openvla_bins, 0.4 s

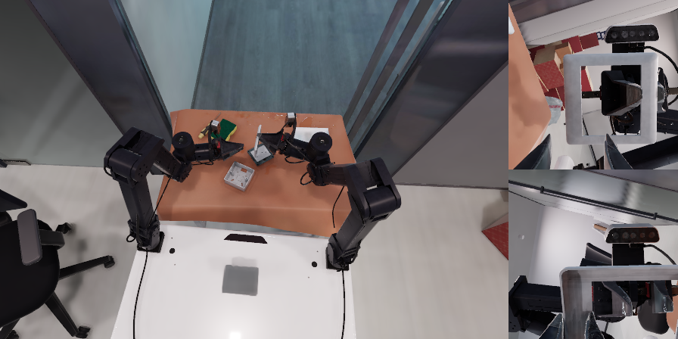R 19 -100 866, -95 -31 7, -1 25 97, 17. L -48 -73 921, 99 -12 7, 4 -23 -97, 33. Camera 979, 1 -46 -89

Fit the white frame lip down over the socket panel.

127 127 127 128 126 129 2 128 128 128 128 128 128 102
